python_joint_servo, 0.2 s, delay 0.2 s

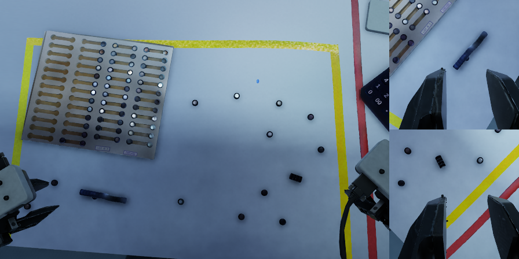R joints 4 -64 -24 -48 27 80 57, 190 -218 126, 31 32 -89, 72 -70 0, 33. L joints 32 62 43 -36 -21 38 -72, 159 228 118, 28 -53 -80, -85 -53 4, 32. Camera 155 -1 689, 19 3 -98, 3 -100 -3
right.servo_j([0.075, -1.125, -0.417, -0.838, 0.467, 1.394, 0.990])
right.gripper.move(0.033)
left.servo_j([0.564, 1.076, 0.750, -0.630, -0.374, 0.668, -1.257])
left.gripper.move(0.032)

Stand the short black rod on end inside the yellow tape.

right.servo_j([-0.276, -1.228, -0.019, -0.797, 0.600, 1.563, 0.832])
right.gripper.move(0.032)
left.servo_j([0.532, 1.250, 0.603, -0.670, -0.344, 0.700, -1.171])
